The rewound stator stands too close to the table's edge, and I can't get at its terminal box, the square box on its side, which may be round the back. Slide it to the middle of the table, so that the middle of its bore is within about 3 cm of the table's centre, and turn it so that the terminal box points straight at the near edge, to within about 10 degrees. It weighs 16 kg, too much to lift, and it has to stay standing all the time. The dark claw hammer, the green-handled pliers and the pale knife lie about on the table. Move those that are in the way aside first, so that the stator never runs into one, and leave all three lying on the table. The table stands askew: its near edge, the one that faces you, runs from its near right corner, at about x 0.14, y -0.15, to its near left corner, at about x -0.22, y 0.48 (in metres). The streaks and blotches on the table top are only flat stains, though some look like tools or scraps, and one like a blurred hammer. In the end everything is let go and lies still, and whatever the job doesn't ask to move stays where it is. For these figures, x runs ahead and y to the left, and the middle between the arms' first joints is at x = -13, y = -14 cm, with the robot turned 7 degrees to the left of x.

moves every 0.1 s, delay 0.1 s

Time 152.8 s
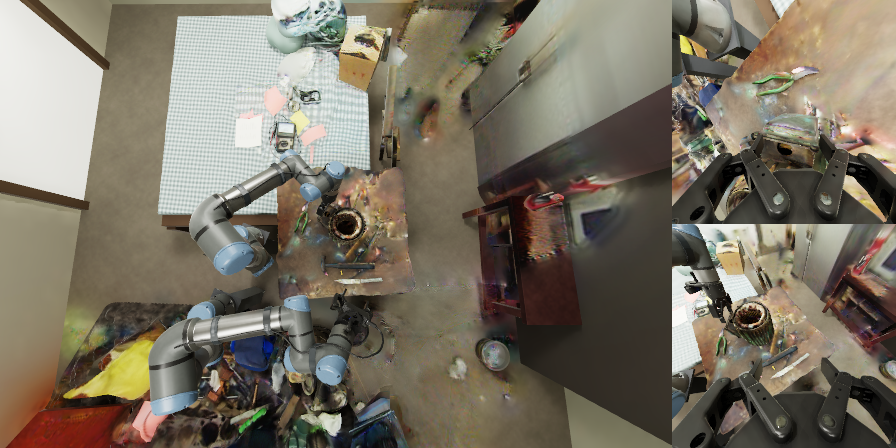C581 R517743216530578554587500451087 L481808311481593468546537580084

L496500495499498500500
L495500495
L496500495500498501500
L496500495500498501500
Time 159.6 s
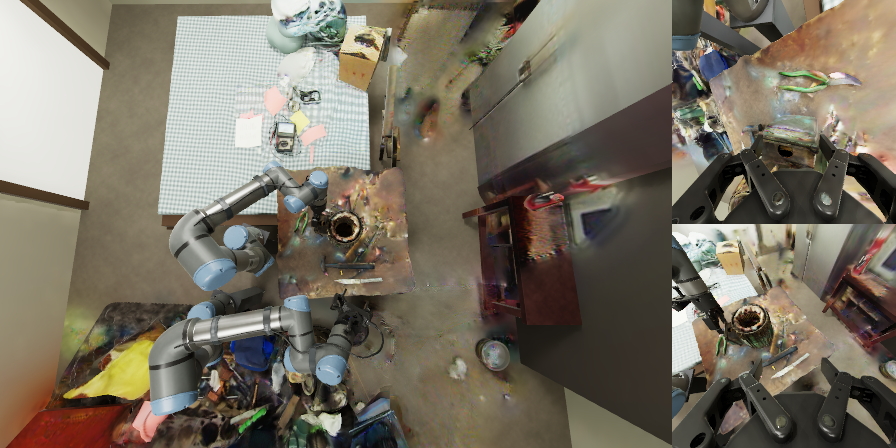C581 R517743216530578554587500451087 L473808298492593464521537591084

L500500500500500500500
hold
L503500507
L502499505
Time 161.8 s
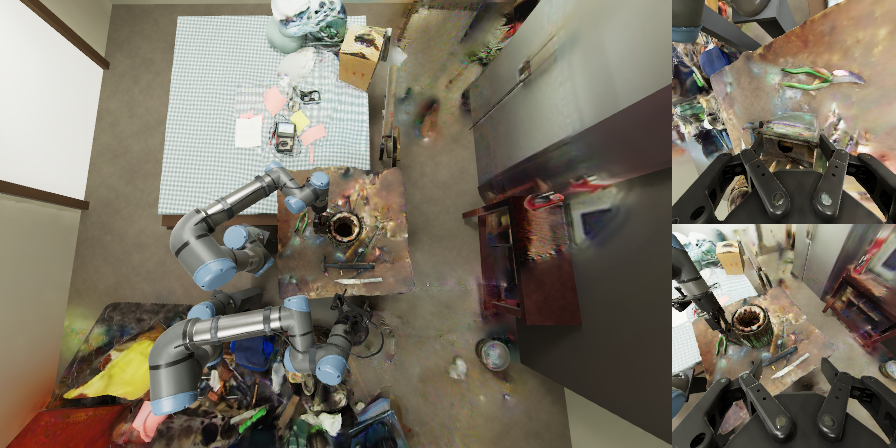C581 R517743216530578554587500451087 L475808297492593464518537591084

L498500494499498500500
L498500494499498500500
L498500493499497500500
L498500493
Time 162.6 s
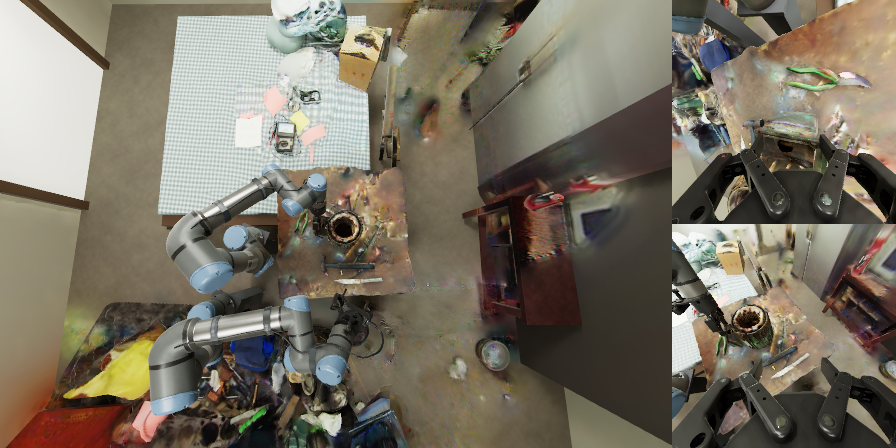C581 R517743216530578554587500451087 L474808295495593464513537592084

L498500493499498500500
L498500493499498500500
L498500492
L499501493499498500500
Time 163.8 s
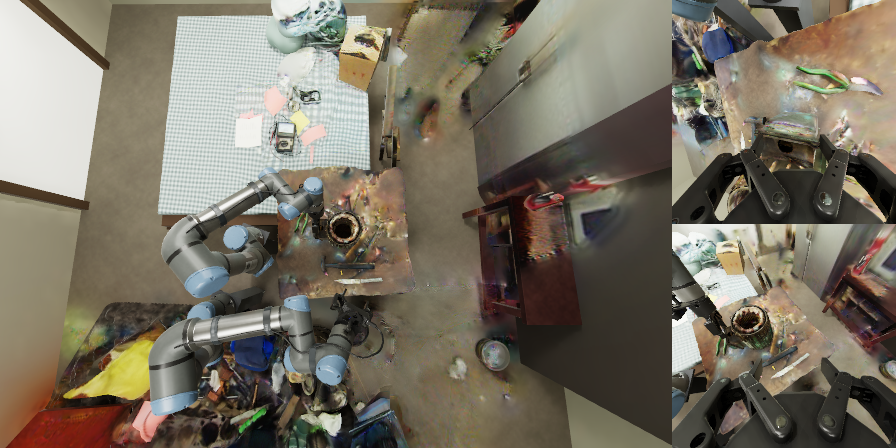C581 R517743216530578554587500451087 L473808291498593463505537593084

L498500492499498500500
L498500492
L500500500500500500500
L500500500
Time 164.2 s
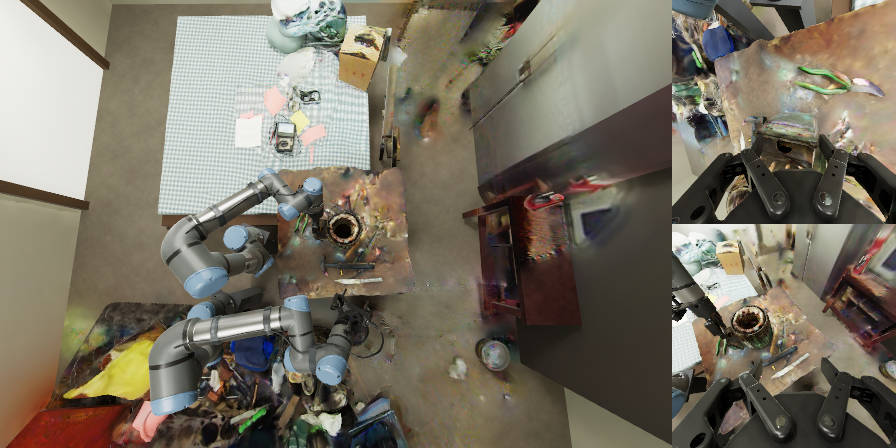C581 R517743216530578554587500451087 L473808290498593463503537593084

L502500508
L502499506
L501500505
hold
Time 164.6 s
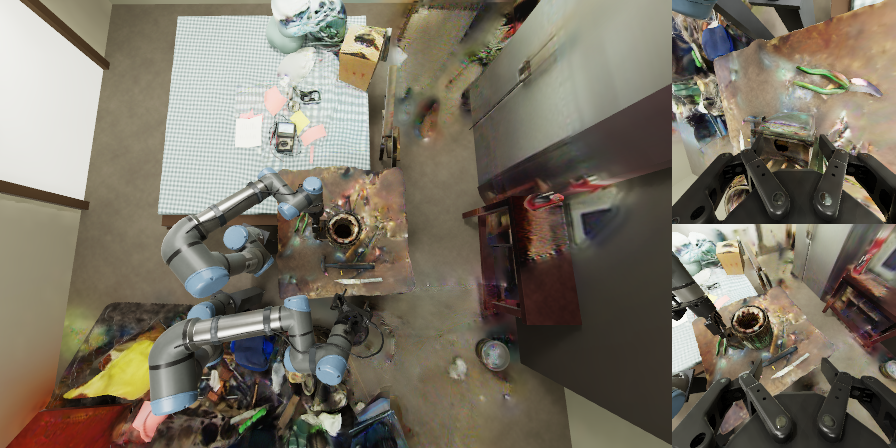C581 R517743216530578554587500451087 L473808292499593463503537593084

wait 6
L501499497499501500500
L501498493499503500500
L501499493
L500500495
L500501498
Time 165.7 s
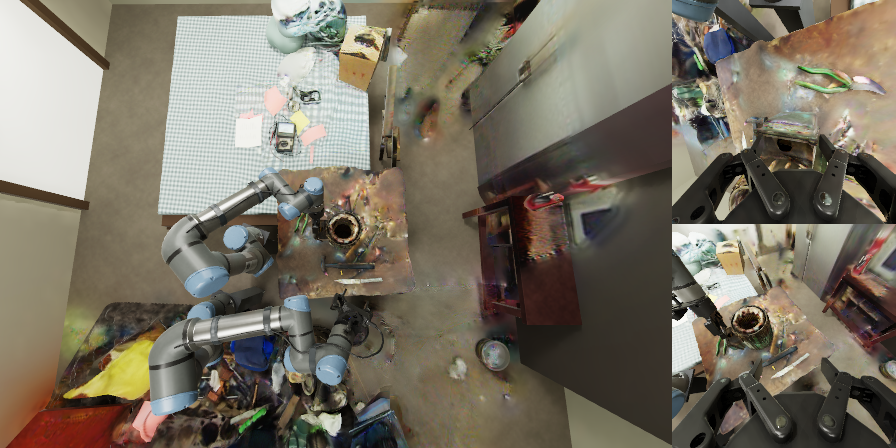C581 R517743216530578554587500451087 L473808290497593463506537593084

L499501497
L499501496500499500500
L499501495500498500500
L500500495
L499500494499498500500
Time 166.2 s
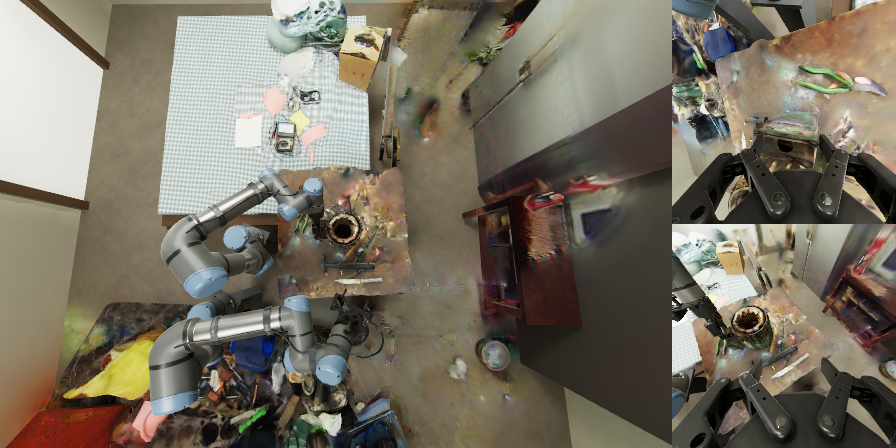C581 R517743216530578554587500451087 L473808290498593463504537593084

L498500493499498500500
L498500493
L499500495
L499501496
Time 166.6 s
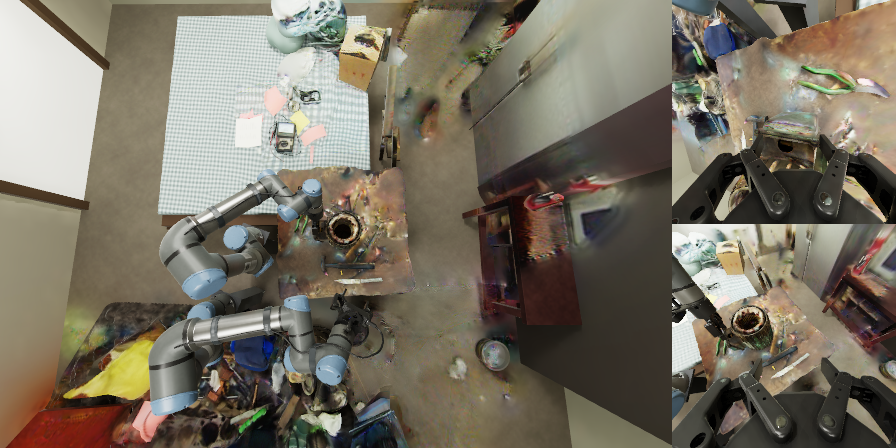C581 R517743216530578554587500451087 L473808289499593463502537593084

L500499499
L501497503
L500492505
L499487505
L498484504
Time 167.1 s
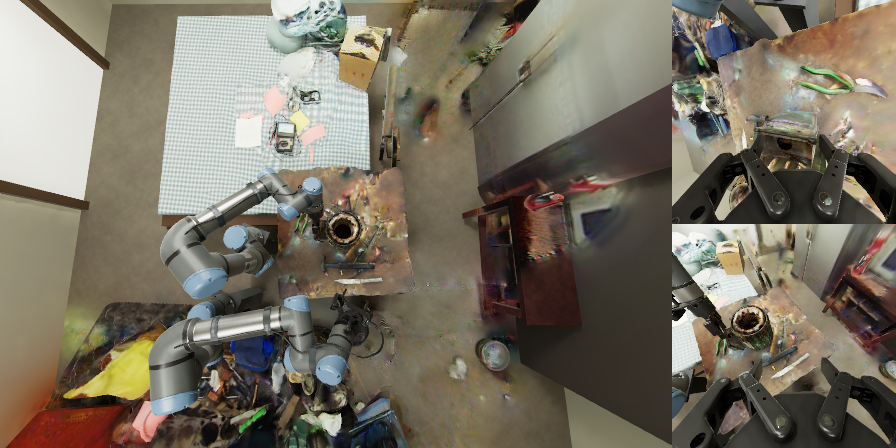C581 R517743216530578554587500451087 L473806290499593462502538593084

L498483504
L498484503
L498484502
L498484501
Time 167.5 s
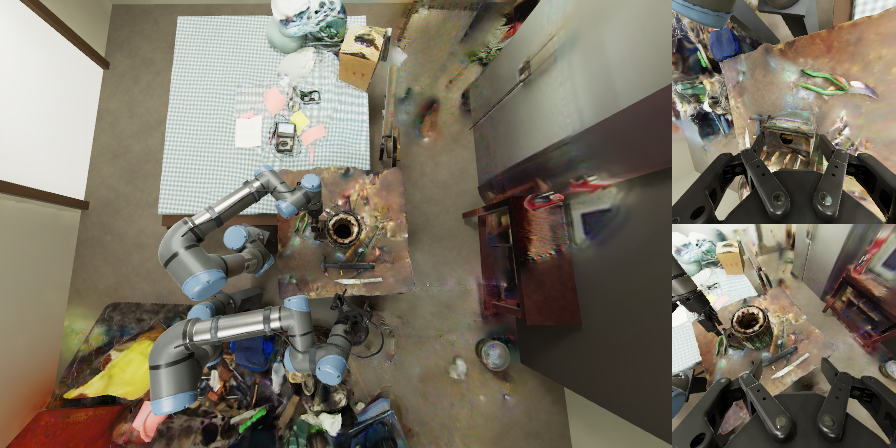C581 R517743216530578554587500451087 L472800291499593462502538593084

L498483502
L498483501
L498483501
L498485501
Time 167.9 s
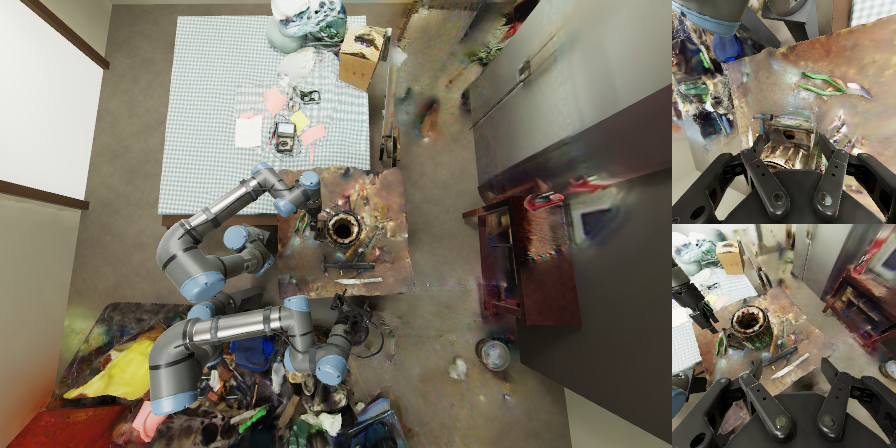C581 R517743216530578554587500451087 L471794292499593462502538593084

L498485501
L499484501
L499483501
L499483501
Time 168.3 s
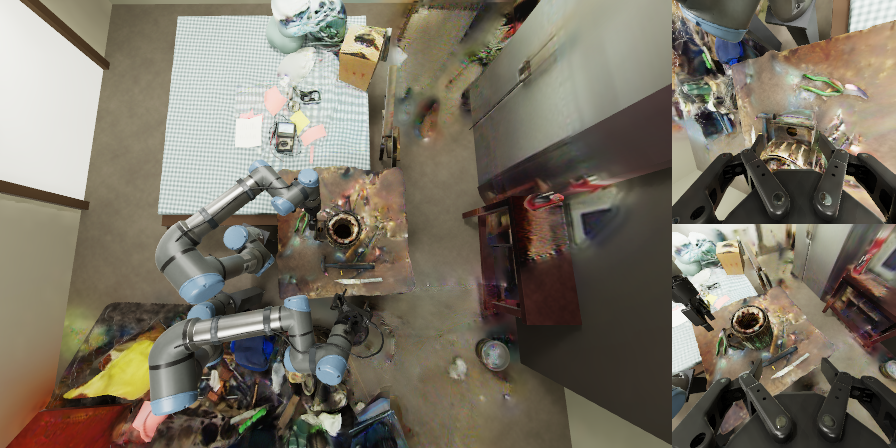C581 R517743216530578554587500451087 L471789292499593462502538593084

L498484501
L498483501
L498483501
L499486500
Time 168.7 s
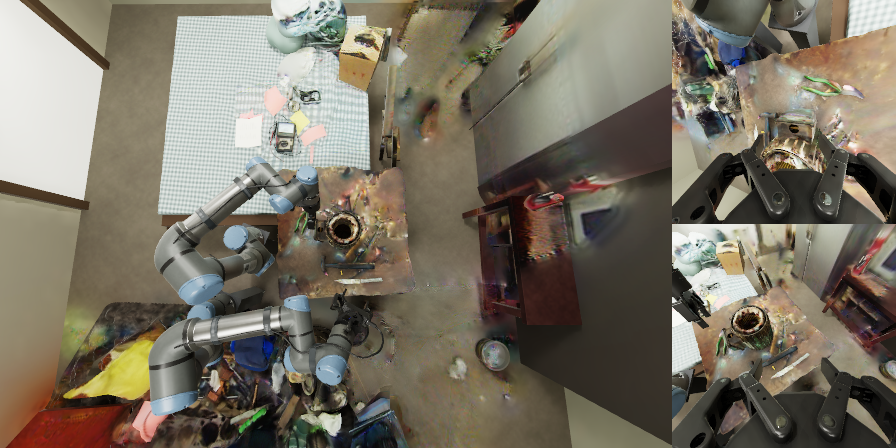C581 R517743216530578554587500451087 L470783293499593462502538593084

L499486500
L499485500
L499483501
L499484500
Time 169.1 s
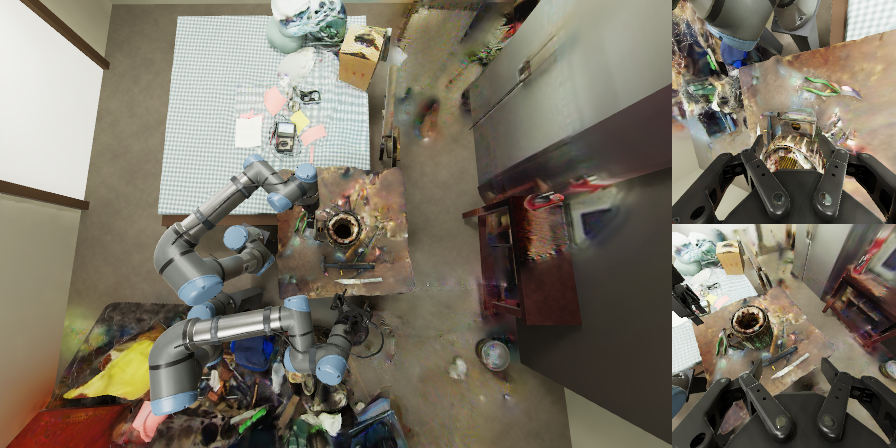C581 R517743216530578554587500451087 L470777293499593462502538593084

L499483500
L499484500
L500490500
L500496500
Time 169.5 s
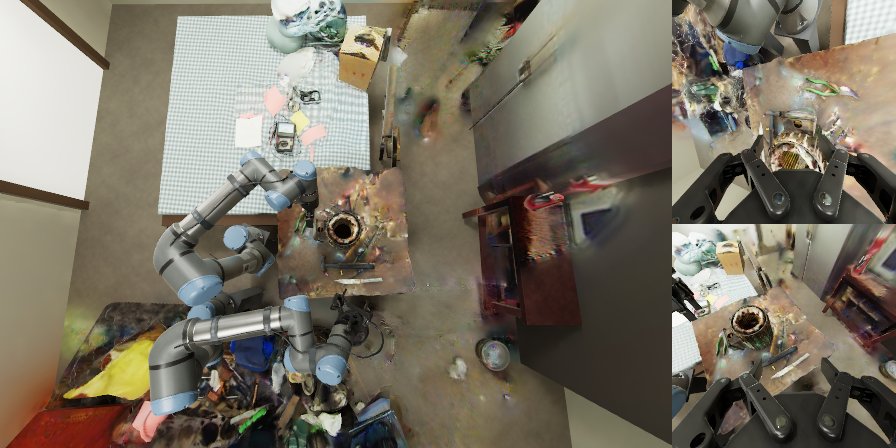C581 R517743216530578554587500451087 L470772293499593462502538593084

hold
hold
hold
hold
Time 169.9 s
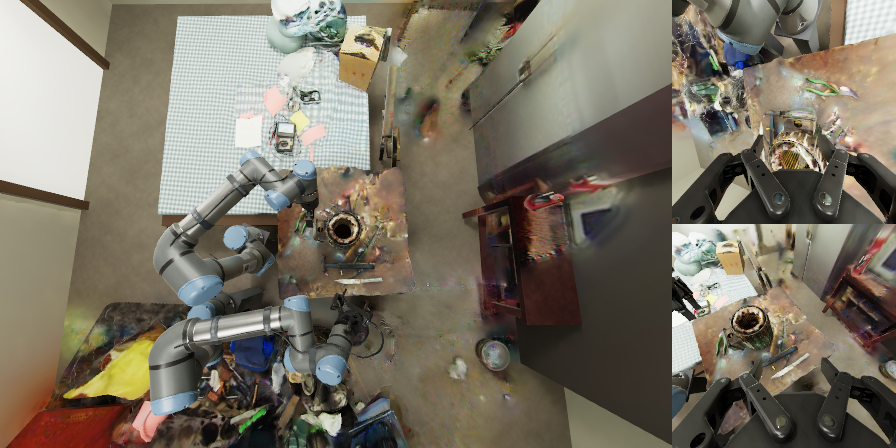C581 R517743216530578554587500451087 L470771293499593462502538593084

hold
hold
hold
hold
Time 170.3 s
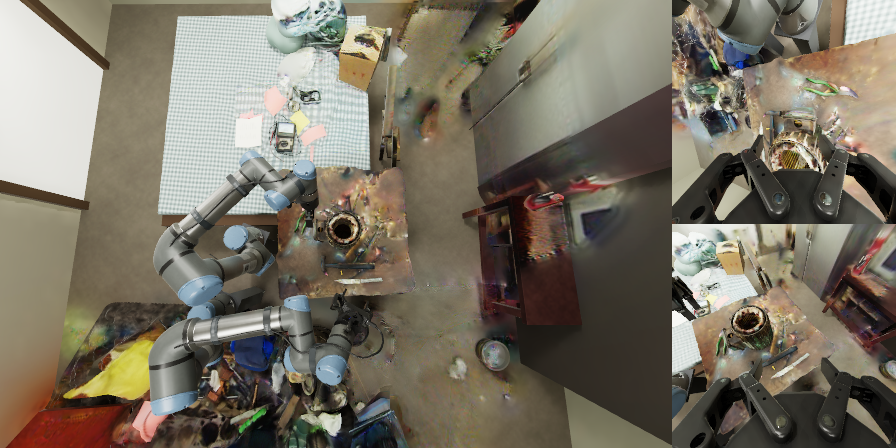C581 R517743216530578554587500451087 L470771293499593462502538593084

hold
hold
hold
hold
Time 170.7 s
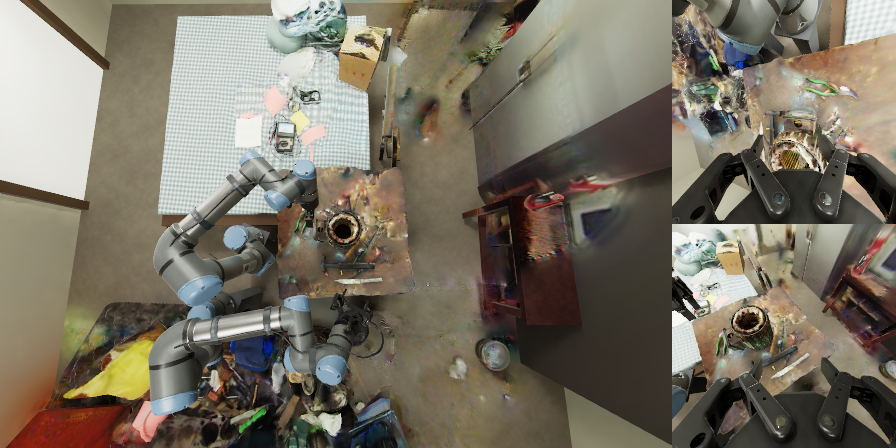C581 R517743216530578554587500451087 L470771293499593462502538593084

done
